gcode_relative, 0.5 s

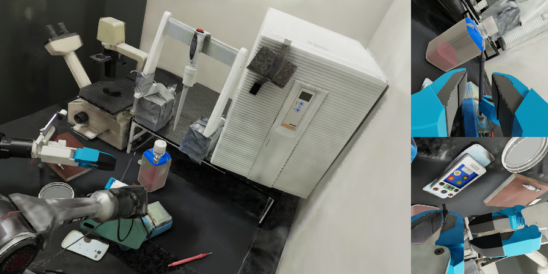R 337 -163 110, 57 46 -68, -34 88 32, 8. L 376 -101 137, 60 -79 -10, -33 -37 87, 33. Camera -220 -494 806, 81 19 -56, 39 -88 28

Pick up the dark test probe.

T1 G91 G1 X5.7 Y12.7 Z-1.7 A4.2 B3.6 C-2.0 S0.0
T2 G91 G1 X0.0 Y0.0 Z0.0 A0.0 B0.0 C0.0 S33.7
